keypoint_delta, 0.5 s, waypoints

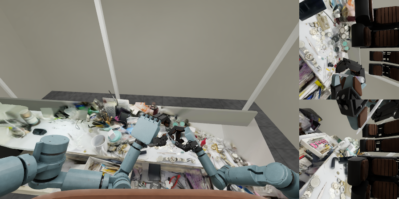R 102 559 364, -89 42 -16, 23 13 -97, 6, tips -72 -83 98, -69 -98 103, -45 -104 98, -14 -81 61, 5 -92 52. L 74 486 370, 55 79 27, 14 -41 90, 34, tips -73 78 104, -74 120 110, -52 134 110, -12 83 62, 8 92 53. Base. Camera 794, 0 63 78, 100 1 0

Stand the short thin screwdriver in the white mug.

R500500500501500496499499504t500500500i500500500m500500500r500500500l500500500 L511518500500498505499502497t500501499i500499500m500499500r500500499l500500500 B500500500
